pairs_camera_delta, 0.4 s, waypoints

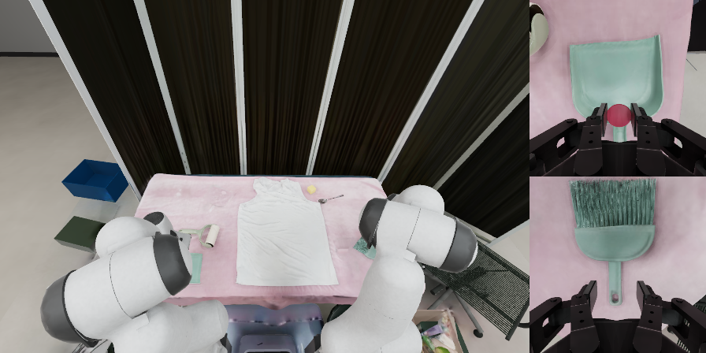R 573 328 1083, -2 69 73, 71 -50 50, 45. L -372 362 1020, -2 69 73, 1 73 -69, 26. Camera 1085, 1 -69 -73

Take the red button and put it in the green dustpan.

R: position x=+0 y=+4 z=+5 rotation rx=+0.1 ry=-0.6 rz=-0.7 | L: position x=+0 y=-1 z=+0 rotation rx=+0.0 ry=+0.0 rz=-0.1 grip=-26
